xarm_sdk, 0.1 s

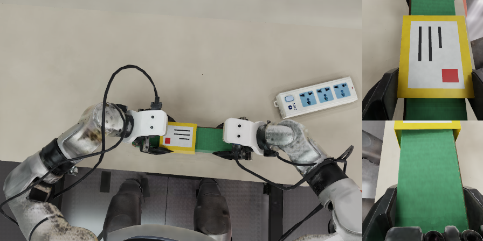R 253 -79 53, -6 74 -67, 100 6 -2, 51. L 246 28 63, 2 -75 -66, -100 -6 3, 60. Camera 132 -12 852, 19 3 -98, 14 -99 0
right.set_servo_cartesian([252.5, -78.9, 52.9, -178.4, -47.6, 92.2])
right.set_gripper_position(527)
left.set_servo_cartesian([246.1, 28.2, 62.6, 177.4, -49.0, -84.8])
left.set_gripper_position(623)

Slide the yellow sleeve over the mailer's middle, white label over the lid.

right.set_servo_cartesian([251.6, -71.2, 52.7, -178.1, -47.7, 92.2])
right.set_gripper_position(399)
left.set_servo_cartesian([246.9, 20.1, 62.8, 177.9, -48.8, -85.2])
left.set_gripper_position(573)
